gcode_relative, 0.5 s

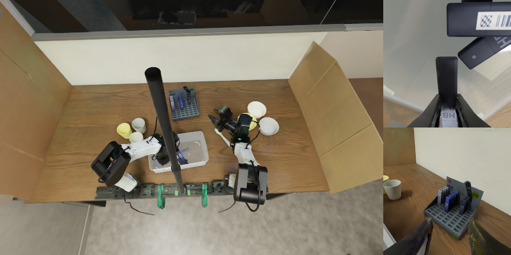R 334 -168 233, 70 71 -10, 72 -69 11, 39. L 168 110 24, 4 9 -99, -82 -56 -9, 18. Camera -166 -43 1007, 48 -2 -88, -4 -100 0

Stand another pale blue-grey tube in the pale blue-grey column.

T1 G91 G1 X0.0 Y0.0 Z0.0 A0.0 B0.0 C0.0 S39.1
T2 G91 G1 X7.8 Y-43.3 Z55.1 A-10.1 B13.8 C28.6 S13.3
